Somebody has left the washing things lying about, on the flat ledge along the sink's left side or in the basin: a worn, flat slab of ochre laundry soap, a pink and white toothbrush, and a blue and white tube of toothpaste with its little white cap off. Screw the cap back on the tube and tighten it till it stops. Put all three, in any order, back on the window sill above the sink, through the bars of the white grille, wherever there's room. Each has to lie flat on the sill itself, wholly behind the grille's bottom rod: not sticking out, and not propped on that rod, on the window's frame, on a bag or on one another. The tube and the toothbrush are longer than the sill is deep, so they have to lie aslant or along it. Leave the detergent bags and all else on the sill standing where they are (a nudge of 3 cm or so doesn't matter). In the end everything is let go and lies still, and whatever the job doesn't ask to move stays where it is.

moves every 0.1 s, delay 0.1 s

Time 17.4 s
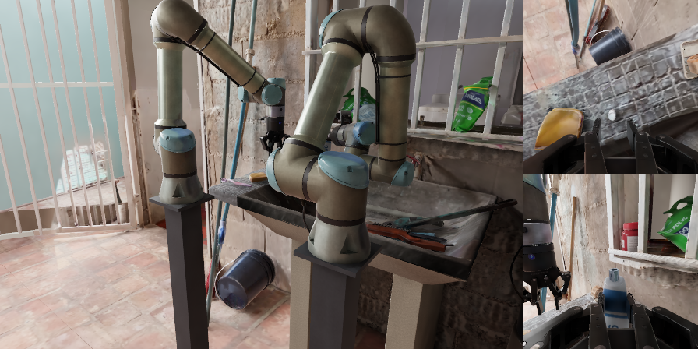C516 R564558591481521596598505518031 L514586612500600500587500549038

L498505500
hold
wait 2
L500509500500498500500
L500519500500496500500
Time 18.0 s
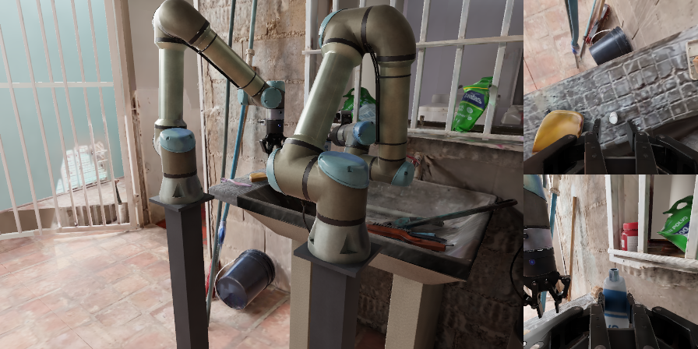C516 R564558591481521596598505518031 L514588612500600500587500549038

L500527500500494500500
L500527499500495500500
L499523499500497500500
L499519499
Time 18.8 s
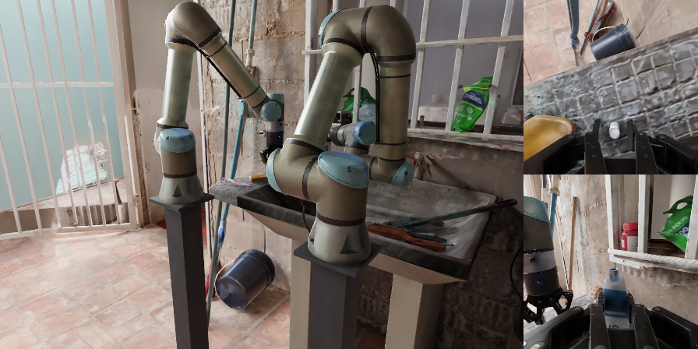C516 R564558591481521596598505518030 L513600612500600500584500555038

L500500500500500500463
L500501500500500500480
L500500500500500500484
L500500500500500500484
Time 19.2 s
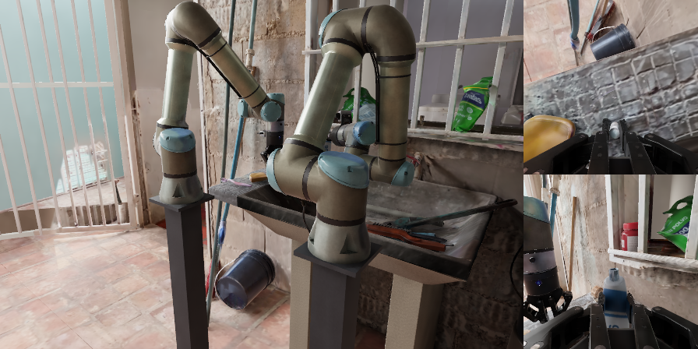C516 R564558591481521596598505518030 L513600612500600500584500555017

L500500500500500500484
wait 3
L500490500
L501481499500501500490
L505461499500503500490
L508450498500505500490
L515436496501507500490
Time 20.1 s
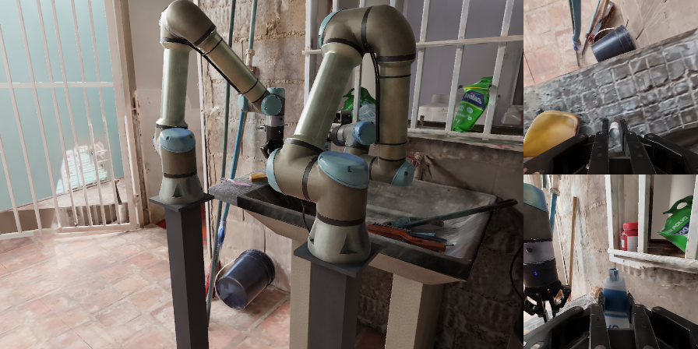C516 R564558591481521596598505518030 L514592612499600499585501553017

L519432494501508499490
L527430491500510499490
L531433490500511499490
L538437486500513500490
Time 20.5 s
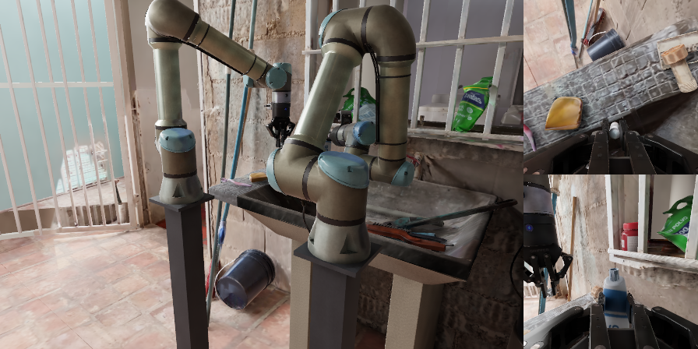C516 R564558591481521596598505518030 L521568610500600500590500544017

L541439485500513500490
L548445481500514500490
L551451479500514500490
L557462475500514500490
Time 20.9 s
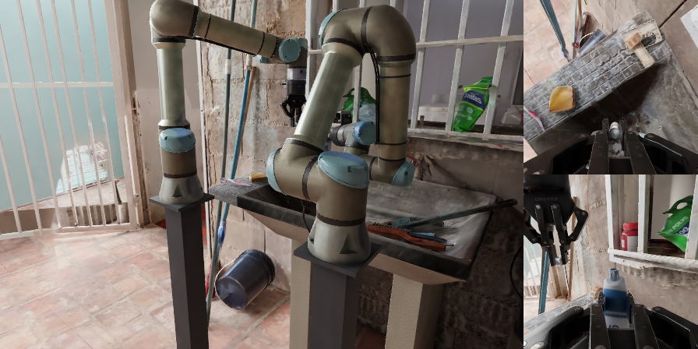C516 R564558591481521596598505518030 L537547604500600500596500528017

L559468474500513500490
L555484474500511500490
L547494475500509500490
L532503482500505500490
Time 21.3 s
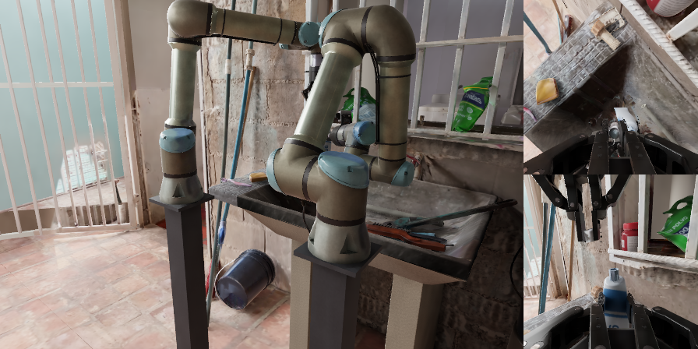C516 R564558591481521596598505518030 L557537595500600500599500513017

L522503487500503500490
L510503494
L505501497
hold
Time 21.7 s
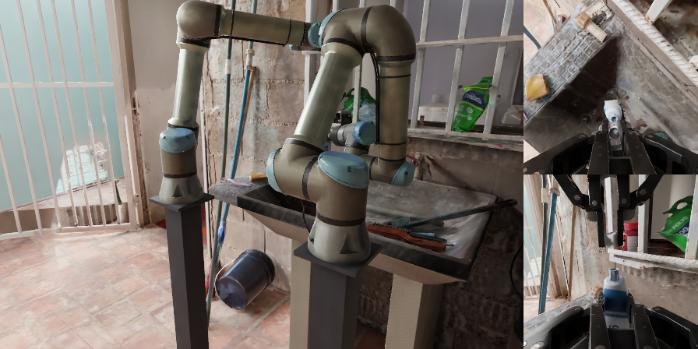C516 R564558591481521596598505518030 L564538590499600500600501509017

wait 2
L501503500499505499490
L501507501499509498490
L500513502498515498490
L499515503498517497490
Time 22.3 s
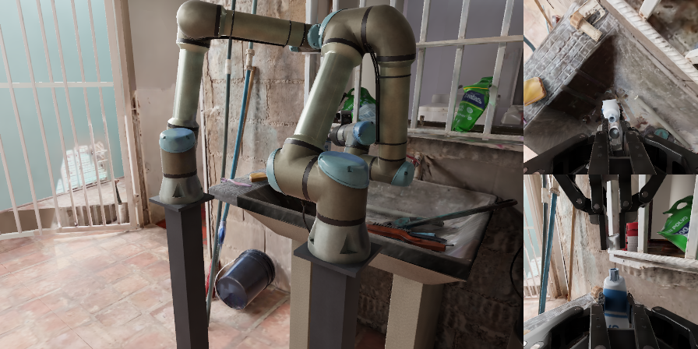C516 R564558591481521596598505518030 L564539590501600499600499502017

L499514502498513498490
L499513501499507499490
L499509500
L499511500
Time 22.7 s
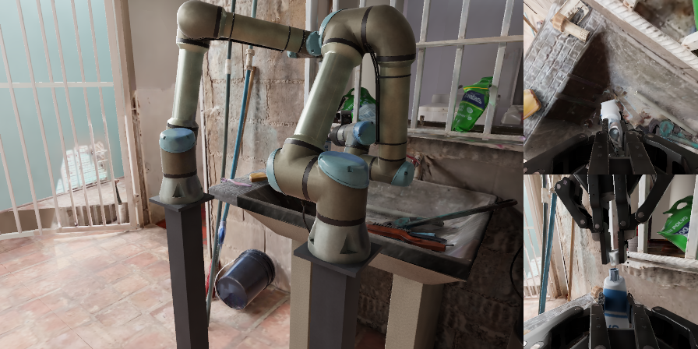C516 R564558591481521596598505518030 L564544591503600497599497488017

L499510500
L500510500
L500506500
L500504500
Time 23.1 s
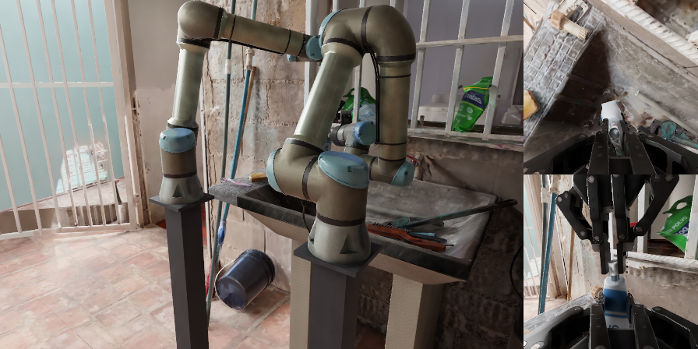C516 R564558591481521596598505518030 L564547591503600497599497488017

hold
hold
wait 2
L500500500500500500514
L500500500500500500514
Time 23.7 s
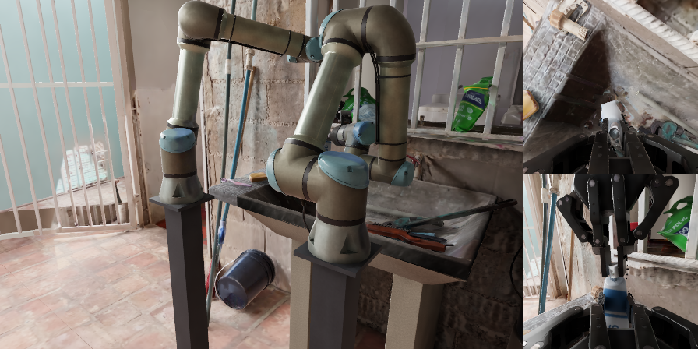C516 R564558591481521596598505518030 L564547591503600497599497488017

L500500499500500500514
L500500498500500500506
L499500498
hold
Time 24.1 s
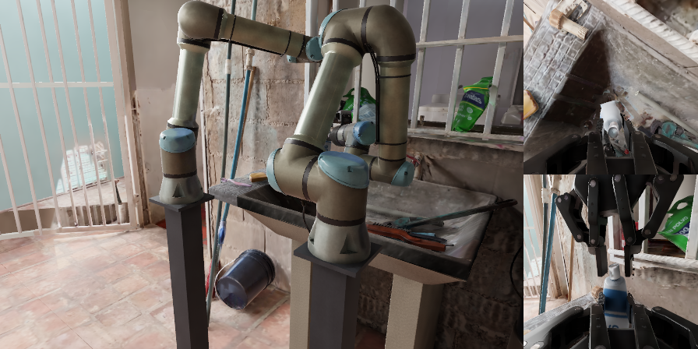C516 R564558591481521596598505519030 L564547591503600497599497488030

hold
hold
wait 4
L500500499500500500470
L500500499500500500470
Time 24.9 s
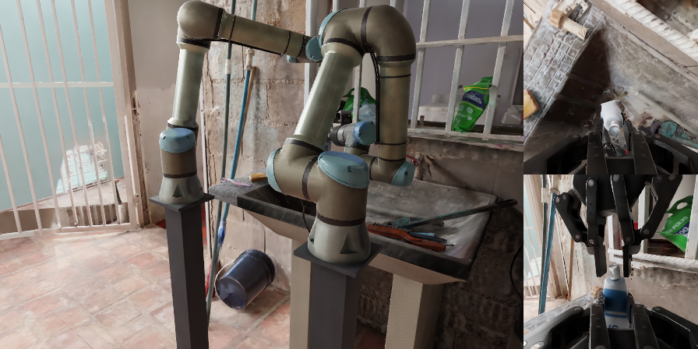C516 R564558591481521596598505518030 L564547590503600497599497488030

L500500500500500500471
L500500501500500500484
L500500500500514499484
L500499500501528499484
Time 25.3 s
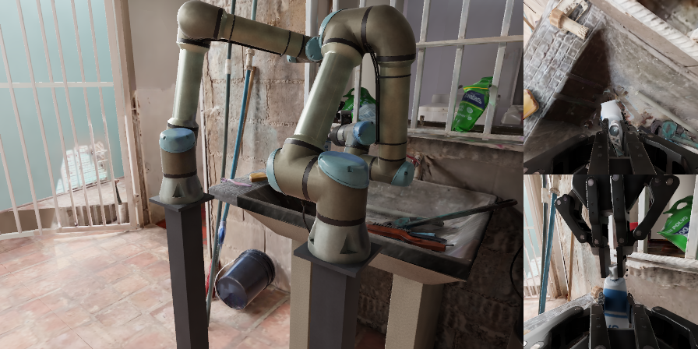C516 R564558591481521596598505518030 L564547590503600497599497487017

L501499500501539499490
L501499501501539499490
L501500500501539499490
L500501500501538499490
